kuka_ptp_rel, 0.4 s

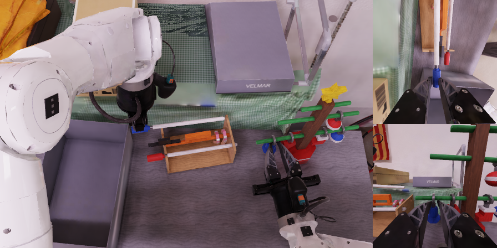R joints -63 -21 -1 -117 34 -37 -58, 392 -194 1, 98 19 -1, 19 -98 0, 19. L joints -36 -87 70 -78 -86 31 -60, 425 118 43, -22 4 -98, -96 -19 20, 16. Camera 24 3 876, 44 0 -90, 1 -100 0

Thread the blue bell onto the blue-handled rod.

R: PTP_REL {A1 0.57, A2 -0.51, A3 0.25, A4 0.47, A5 1.01, A6 0.43, A7 0.65}
R: GRIP(0.0)
L: PTP_REL {A1 -9.86, A2 8.55, A3 -0.31, A4 -18.53, A5 -2.94, A6 -1.12, A7 9.42}
L: GRIP(0.0)
